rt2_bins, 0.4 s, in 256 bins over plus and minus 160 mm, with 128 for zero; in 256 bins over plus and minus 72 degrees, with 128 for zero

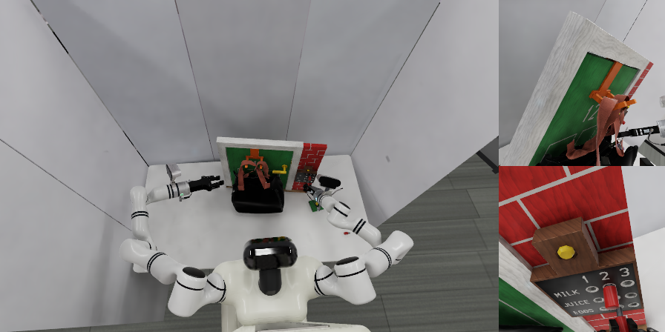R 459 -248 159, 68 13 -72, -14 -94 -31, 12. L 438 173 324, 32 -90 -30, -78 -43 45, 36. Camera -85 50 1371, 49 -1 -87, -6 -100 -2

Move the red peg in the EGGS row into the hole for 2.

0 131 127 127 128 128 128 255 128 128 128 128 128 128 100
